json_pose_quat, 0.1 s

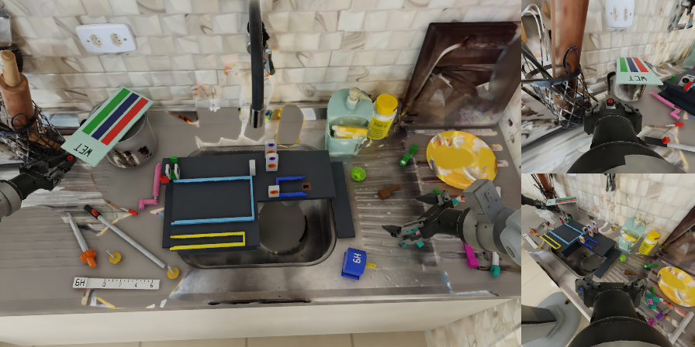R 456 -367 161, 50 38 -78, 60 -80 -1, 102. L 673 407 65, 78 -38 -50, -45 -89 -2, 26. Camera 126 -62 952, 48 -2 -88, -4 -100 0
{"right": {"position": [0.456, -0.367, 0.161], "rotation": [0.107, -0.896, -0.296, -0.313], "gripper": 0.102}, "left": {"position": [0.673, 0.407, 0.065], "rotation": [0.106, 0.841, -0.208, 0.488], "gripper": 0.026}}

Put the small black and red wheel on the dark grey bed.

{"left": {"position": [0.629, 0.391, 0.080], "rotation": [0.085, 0.829, -0.274, 0.480], "gripper": 0.000}}
